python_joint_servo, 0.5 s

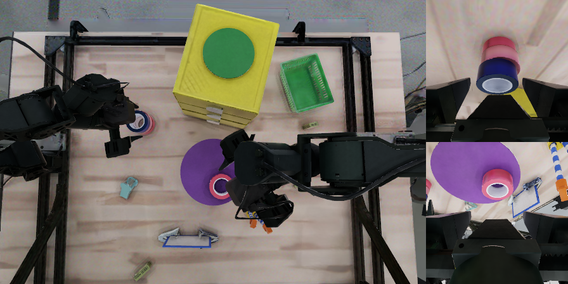R joints 1 93 78 -43 -16 -24, -50 -48 195, -29 52 -80, -87 -49 -1, 78. L joints 29 71 35 -26 9 17, 107 202 73, 8 -49 -87, 99 17 -1, 78. Camera 1 3 699, 8 -2 -100, 0 -100 2
right.servo_j([0.010, 1.629, 1.369, -0.744, -0.281, -0.423])
right.gripper.move(0.078)
left.servo_j([0.504, 1.244, 0.604, -0.448, 0.162, 0.305])
left.gripper.move(0.078)

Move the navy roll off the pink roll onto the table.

right.gripper.move(0.079)
left.servo_j([0.499, 1.251, 0.595, -0.430, 0.154, 0.301])
left.gripper.move(0.045)
